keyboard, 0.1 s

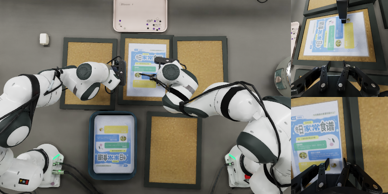R 92 1245 205, -4 100 7, 99 5 -12, 56. L -126 1236 240, 35 93 16, 0 17 -99, 50. Camera 1267, 0 100 9, 100 0 0

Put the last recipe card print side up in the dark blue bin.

R> a1 w1 x1 L> x1
